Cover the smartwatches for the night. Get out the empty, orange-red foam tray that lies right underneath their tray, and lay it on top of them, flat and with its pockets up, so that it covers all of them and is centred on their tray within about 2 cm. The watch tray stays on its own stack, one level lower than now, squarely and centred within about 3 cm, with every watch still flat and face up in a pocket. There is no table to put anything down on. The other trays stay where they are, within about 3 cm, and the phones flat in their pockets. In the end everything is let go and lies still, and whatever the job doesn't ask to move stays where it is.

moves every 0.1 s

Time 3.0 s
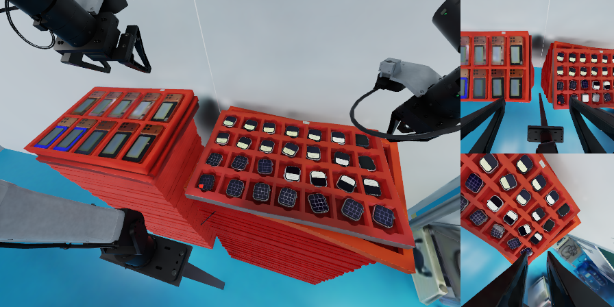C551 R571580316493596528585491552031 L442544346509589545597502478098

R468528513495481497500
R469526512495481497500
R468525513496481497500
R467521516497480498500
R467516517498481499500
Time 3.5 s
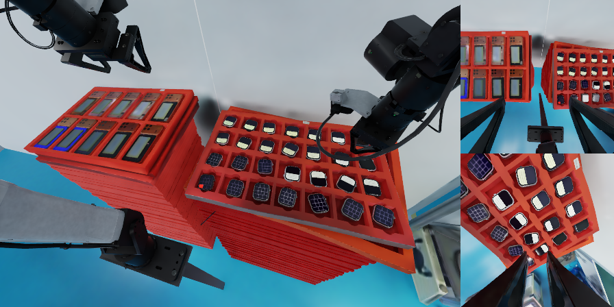C551 R559592321492598519571492570031 L442544346509589545597502478098

R466518518498480499500
R465520516496480499500
R465520513496480499500
R464521513495480499500
R464522510495479499500
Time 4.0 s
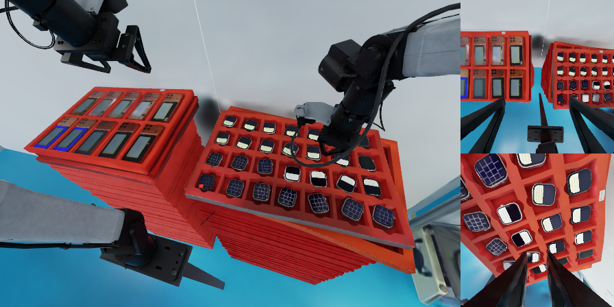C551 R547602328491599513553493585031 L442544346509589545597502478098

R466521510494480499500
R477514504495485500500
R481512501495487500500
R483510499494488500500
R481511500494488499500
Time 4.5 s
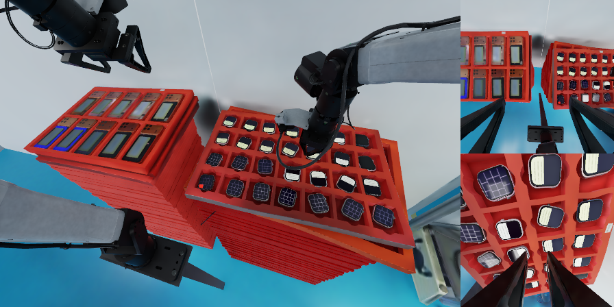C551 R539608333491599510539494592031 L442544346509589545597502478098

R481513497494489499500
R485512493493490499500
R489509493493492499500
R492505494494494500500
R492505493494495500500
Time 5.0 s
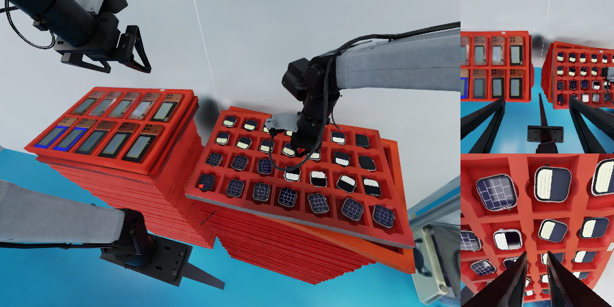C551 R534611335491599508531495595031 L442544346509589545597502478098

R491506492494494500500
R489507493494494500500
R489508492494493500500
R492506491494495500500
R495504490494496500500
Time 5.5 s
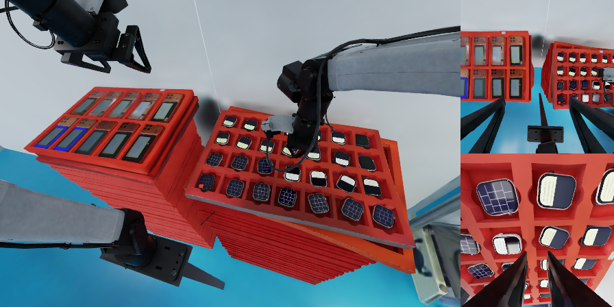C551 R532613335491599507527496596031 L442544346509589545597502478098

R496503491494497500500
R496502491495497500500
R496503491495497500500
R496503490495497500500
R497503492495498500500
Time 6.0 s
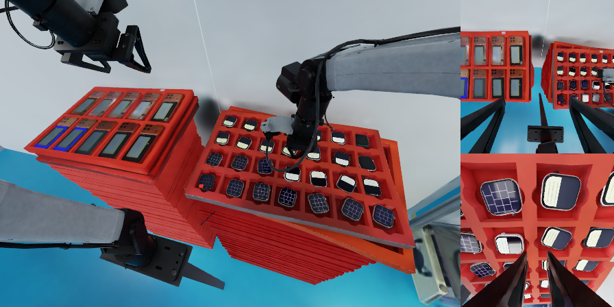C551 R532613334491600504525498597031 L442544346509589545597502478098

R498502494496498500500
R499501496
R500500498
hold
hold
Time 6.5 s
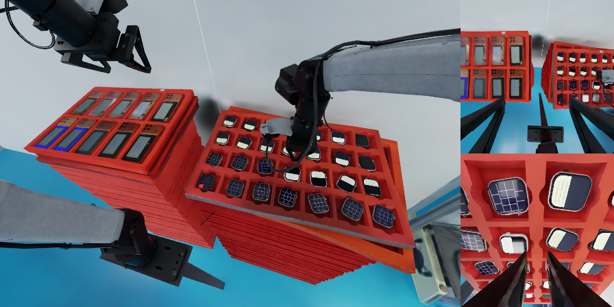C551 R531613333491600501524501597031 L442544346509589545597502478098

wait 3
R497503500
R494506500
R494509500
R496511501
R498511503
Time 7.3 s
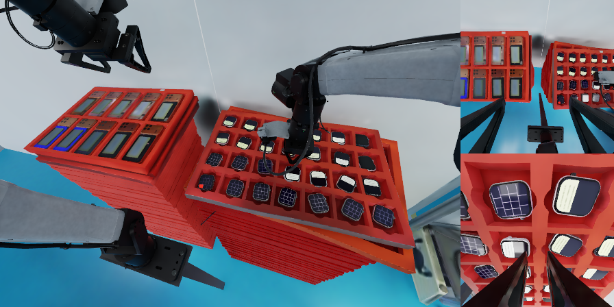C551 R530615332491600500523502597031 L442544346509589545597502478098

R500512503
R501512501
R502514500
R503515499
R502512498
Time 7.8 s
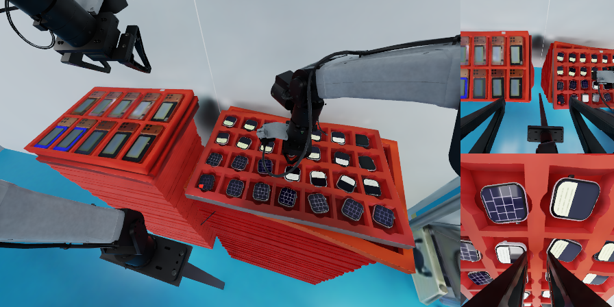C551 R529617333491600501523501597031 L442544346509589545597502478098

R503510498
R503507498
R503507498
R503507498
R503507498
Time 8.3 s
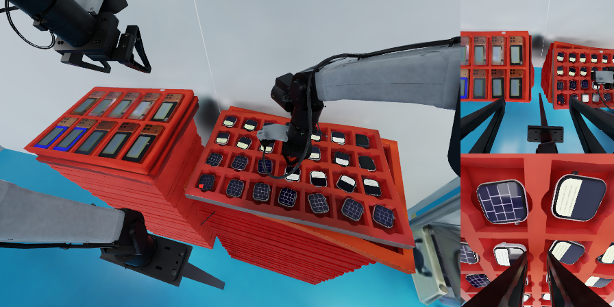C551 R529619333491600501523501597031 L442544346509589545597502478098

R502505499
R502503500
hold
hold
hold
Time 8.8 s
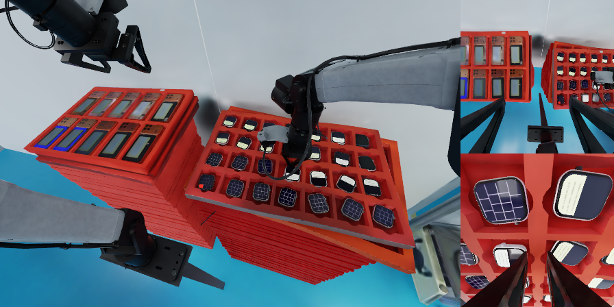C551 R529619333491600501523501597031 L442544346509589545597502478098

hold
R501501500501501500469
R501501500501501500469
R501499498499500500483
R501499498499500499483
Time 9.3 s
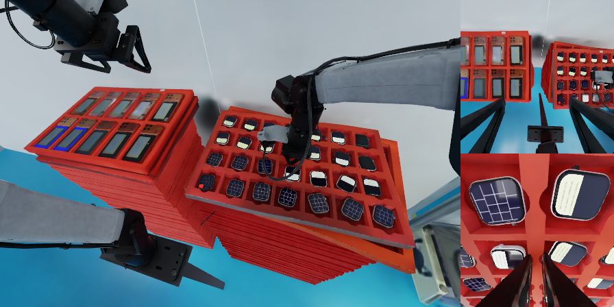C551 R529620333491600502524500597018 L442544346509589545597502478098

R501499498499500499483
R501494498
R501489498
R501474498
R501460498
R501460498
R501446498 L505505500
R501435499 L510509499
R500438501 L509508499
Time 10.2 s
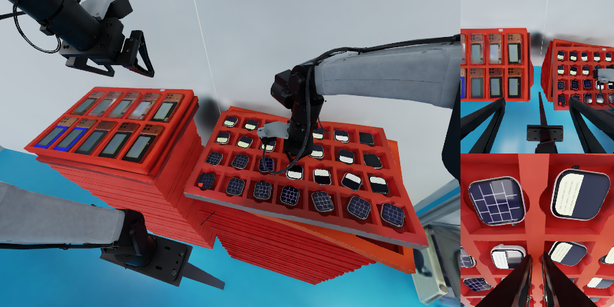C551 R530615331494600496525505597018 L444547345509590543597501477098

R501442503505499502490 L516512500501500500500
R502448506507499504490 L522517501
R503449508508499504490 L527522501
R510449507509499505490 L527523503503498499460
R520449505509499505490 L527521506504497499460
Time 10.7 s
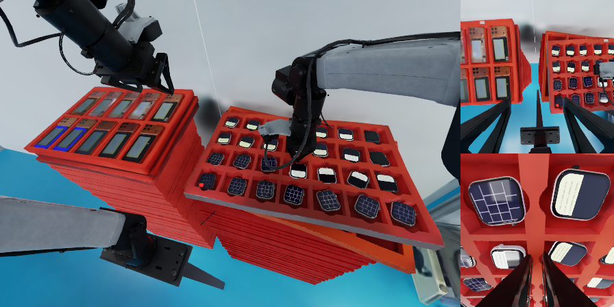C551 R532613330495600493524508597018 L454557342511591539596501472070

R529449503509499505490 L529522506505497499462
R527447501509500504490 L523516506505497499483
R532446501510500503490 L522516507505497499491
R533445502512499504490 L524517507505496499500
R538446501512498505490 L529522505504497499500
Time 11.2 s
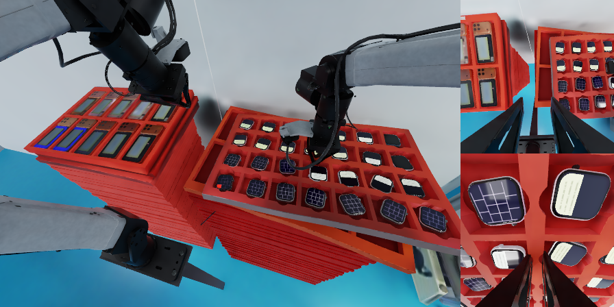C551 R546613327496599490526511596018 L465567341511591539595502470043

R531446505512498505490 L524518505504497499500
R531448507513497505490 L524519507503497499500
R531450508514496505490 L526523508503497499500
R535451504514495504490 L532529506502498499500
R526451504513495504490 L525524505502497499500
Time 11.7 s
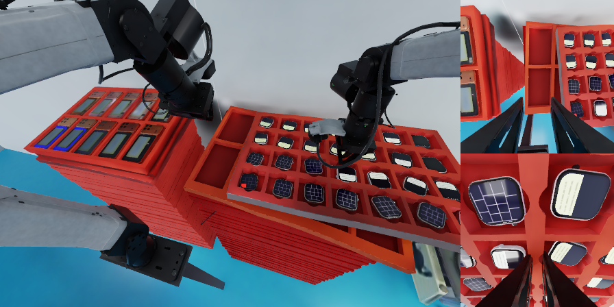C551 R562611324494599490527511595018 L476577340511592539595502468043

R530452505513496504490 L525522506502497499500
R532453506513496504490 L527522507503497499500
R537455503513496503490 L532528505502498499500
R530455504512496503490 L526524504502498500500
R531456504512496503490 L525523505502497499500
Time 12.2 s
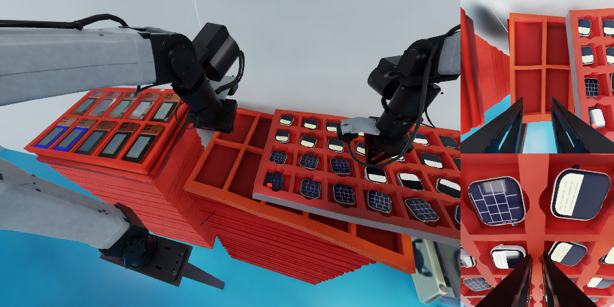C551 R577610322493599491529511595018 L487587339512592538594502467043

R532456504512495502490 L527523506503497499500
R536457501512495502490 L532529504502498499500
R529457501512495502490 L525526503
R531458502511496501490 L525525504502498499500
R531458502511496501490 L527524504503498499500
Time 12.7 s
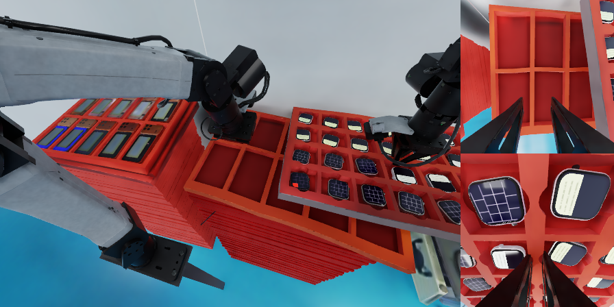C551 R591610320491599492528511595018 L497597339512592537594501466043

R534459501511495501490 L532529503
R527459502511495501490 L526526502
R522459502510496500490 L526524504502498499500
R516459503510496500490 L528523505502498499500
R512459503510495500490 L531525505
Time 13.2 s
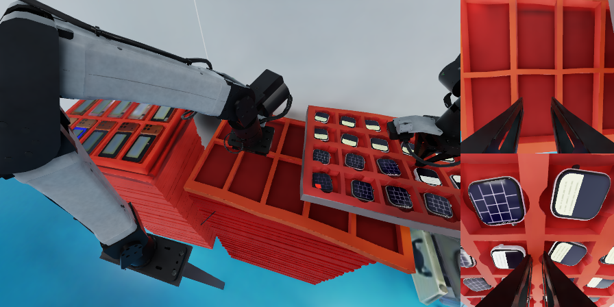C551 R602610318490599493528510596018 L507609337512593535593502464043

R510459503510495500490 L530520505502499499500
R507459504510496500490 L527513506503498498500
R504459505509498500490 L523508507504498497500
R501459506509498500490 L521508507504498498500
R499459506509498500490 L517508506503498499500
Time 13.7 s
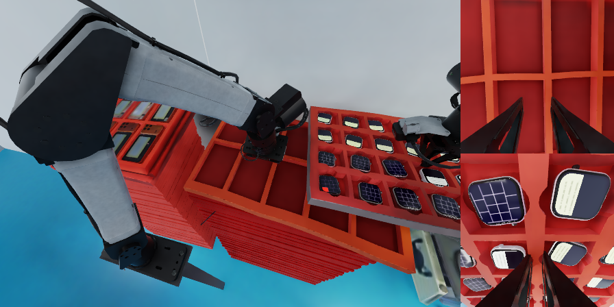C551 R604610318490599493526509596018 L515616337513593535593501463043

R499459506509498500490 L514507506503498499500
R499459506509498500490 L512505506503498499500
R499460507509499500490 L511505506503499499500
R500465508509499499490 L510504505
R500475507508500499490 L510504505
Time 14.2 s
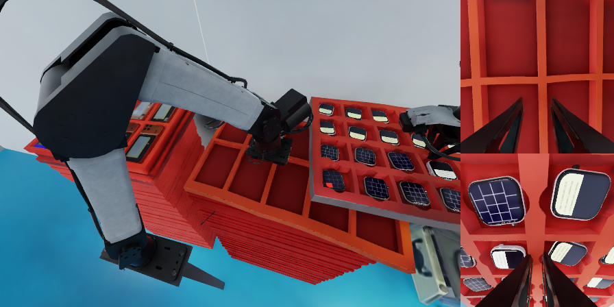C551 R604601319490599498524504597018 L518618337513593536593501463043

R500488504504500500490 L510504505
L509503505
R501505501 L507502505
R502506503 L505501504
R502505504 L505500505
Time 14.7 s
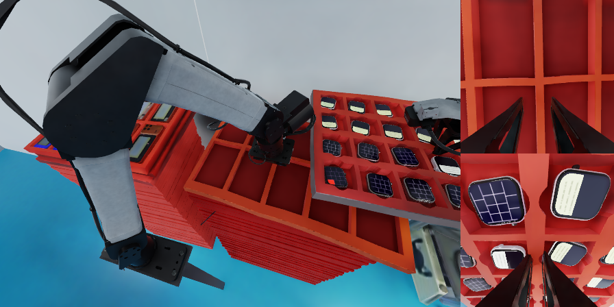C551 R604598318490599500524502597018 L520619337514592536593501463043

R501505504 L505500505
R501505504 L505500505
R501505504 L503501504
R501505504 L501501502
R500504503
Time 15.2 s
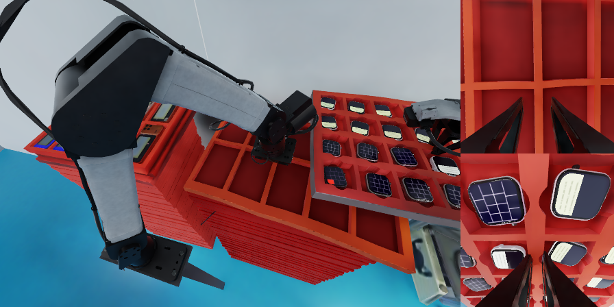C551 R604599319490599500524502597018 L521619338513592538593501464043

R500501502
hold
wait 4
L501505498
L502510496
L502518496
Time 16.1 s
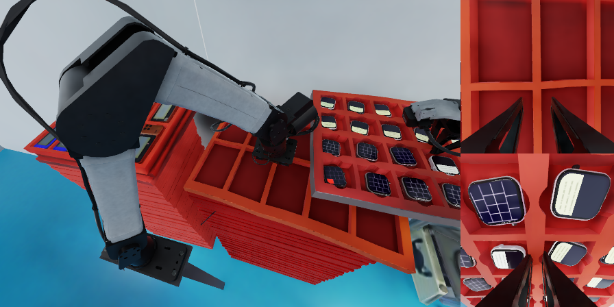C551 R604599319490599501524502597018 L522621338514591538593501464043

L500525496
L497522497
L494517497
L494509497499499501460
L495505498499499501460
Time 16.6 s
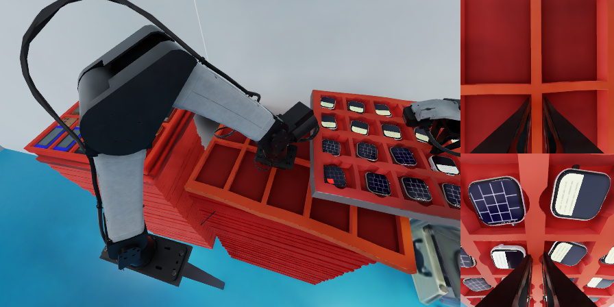C551 R604599320490599501524502597018 L522626338513591539593502465018

L495505497499500501480
L496505496498500500487
L496505496498501500487
L496505496498501500487
L496498496
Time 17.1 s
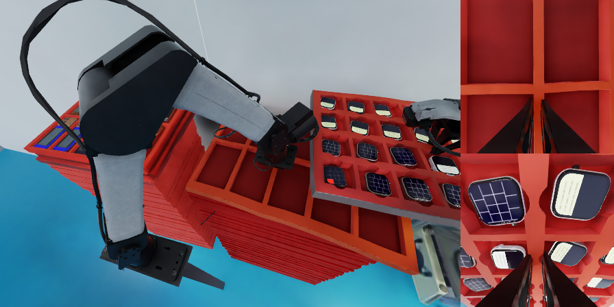C551 R604599319490599501524502597018 L522626338513591539594502465014

L497491496
L495477496
L494462496
L494453497
L488445502
L484441508
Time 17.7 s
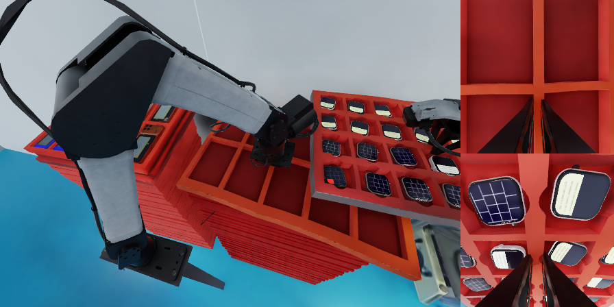C551 R604599319490599500524502597018 L518619335509593535593504464014

L481438513502500496490
L487448513503500496490
L482458514503500496490
L476466514503501496490
L466468516503501496490
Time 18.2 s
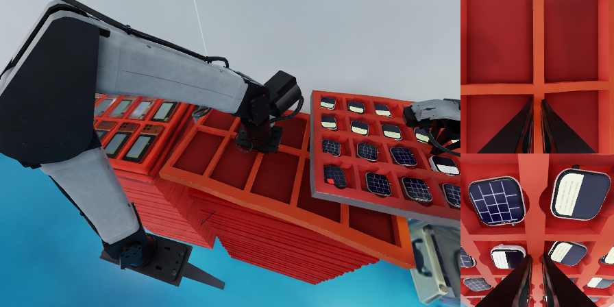C551 R604599319490599500524502597018 L509609339509593535594504466014

L469470514503501496490
L470473513503502496490
L470477513503503496490
L464479513503503496490
L472479514504503496490
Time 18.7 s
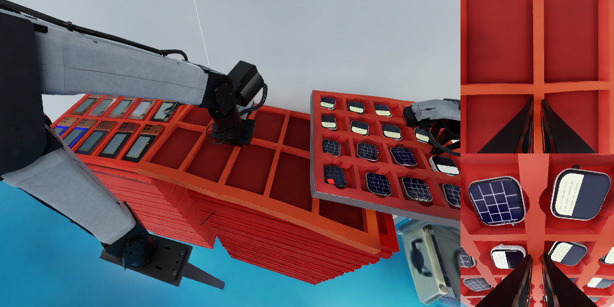C551 R604599319490599500524502597018 L492606344507594534595504469014

L474477514505503495490
L473477515505504495490
L467478515504504495490
L473479515505503495490
L474479514505504496490
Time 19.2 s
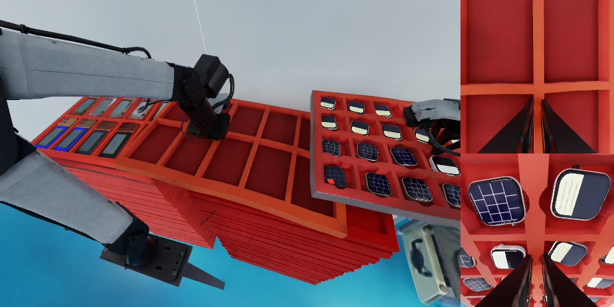C551 R604599319490599500524502597018 L478603349507594534596504471014

L473480513505505496490
L469480514504505495490
L473480513505504496490
L473480512505504496490
L473481511505506496490
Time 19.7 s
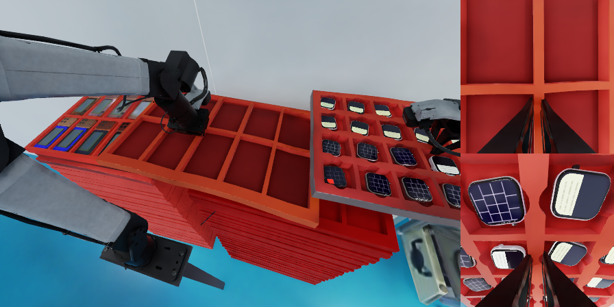C551 R604599319490599500524502597018 L464602353507593535596503472014

L468481512504506496490
L473481511504505497490
R500503500 L474480511505505497490
R500506500 L473478512505505496490
R500508500 L467477516505504496490
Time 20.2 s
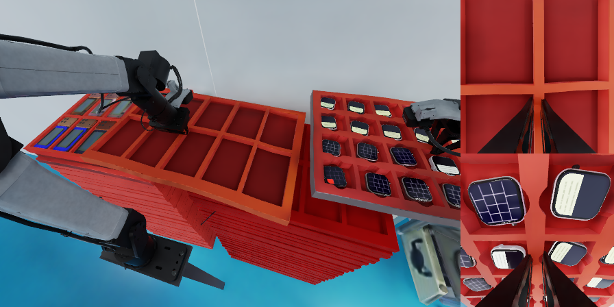C551 R604599319490599500524502597018 L450601356509594534596501471014

R499509500 L471477515505503497490
R496518501 L472476516505504497490
R492528501 L474476517505506497490
R489536501 L470476519505506496490
R488534500 L474477517505505497490
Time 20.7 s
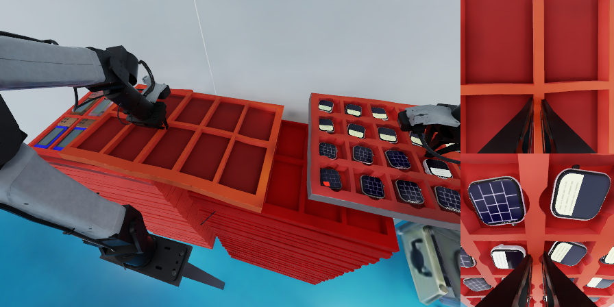C551 R603603320490599501524501597018 L435598360508594534597501474014

R481537504 L477477516505505497490
R475540507 L478477515505506496490
R469545509500502500490 L474476516505506496490
R474539506 L478478514505505496490
R471535507 L484479512505505497490
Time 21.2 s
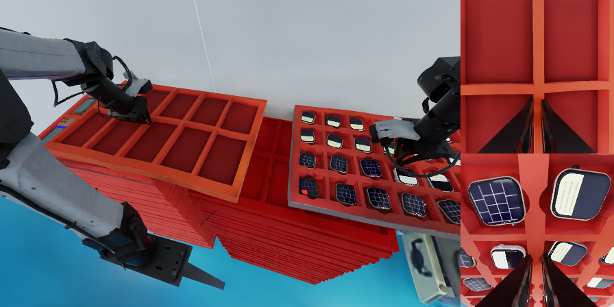C551 R593614322490600501523501597018 L422595364508593535597501475014

R469530508499503500490 L489481511504505496490
R464530511500504500490 L488481511504505496490
R468527508 L489482510505504496490
R466522507 L494482508505504497490
R465516508499503499490 L500483507505504497490
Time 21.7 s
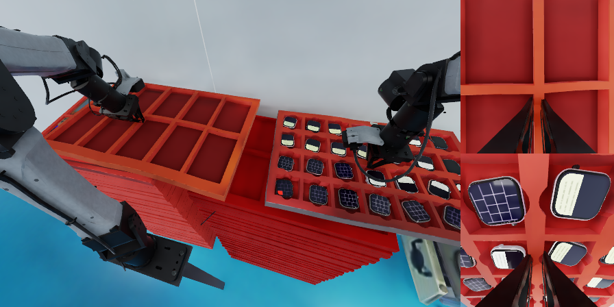C551 R580620325490600501524502597018 L416594366508594534596501473014

R460512511499504499490 L502483507505504496490
R466510512500504499490 L501483508505503496490
R465505514501503500490 L501483507505503496490
R465503513501504500490 L502483507505503497490
R461502514500504500490 L504483507505503497490
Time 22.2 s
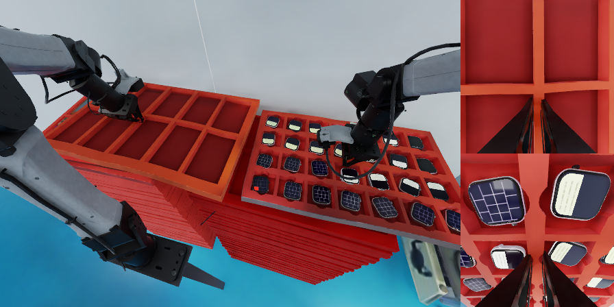C551 R565621330491600501525502597018 L416594366509594534596501472014

R467504511500504500490 L504484506505503497490
R465504509499503499490 L504484507506502497490
R464504509499503499490 L503486506505502497490
R461503511499504499490 L502489504504501498490
R468503510500504499490 L501491502503501499490
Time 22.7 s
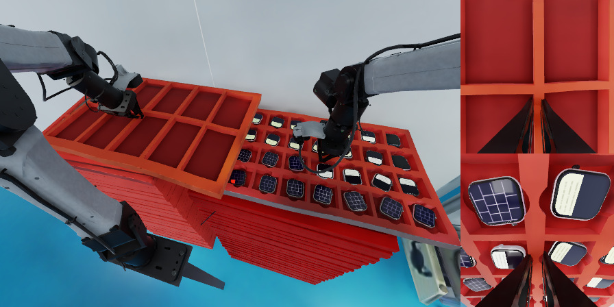C551 R550620334491600501526502596018 L417591368512592537596499471014

R466502510500503499490 L501494500
R465502510500503499490 L500495499
R465502511500504499490 L500496499
R471503509500503499490 L499496499
R475505508 L500497500
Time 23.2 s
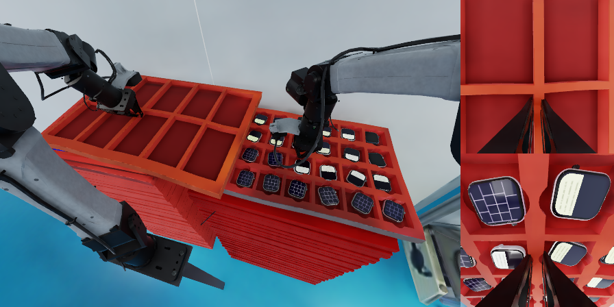C551 R537619338490600501528502596018 L417590368513592538595499470014

R480506507
R483508507500503498490
R488507505
R492510503
R495511503
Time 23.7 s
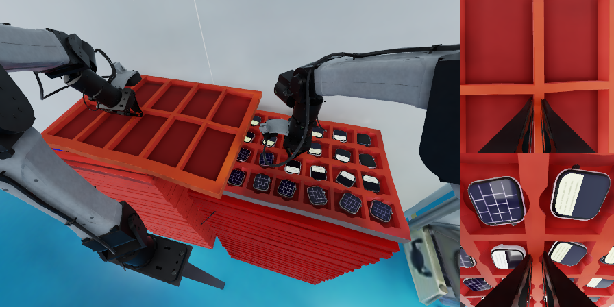C551 R531620339491600499530504595018 L417590368513592538595499470014

R497513504
R497515505
R496516506
R496514506503500500490
R496514506503500500490
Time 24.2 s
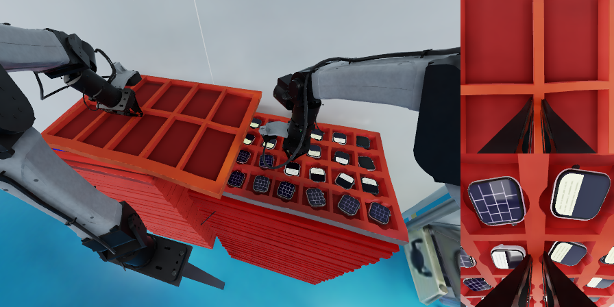C551 R531623339492600498530504595018 L417590368513592538595499470014

R496513505503500500490
R496513504
R497513503
R498512502
R498512501
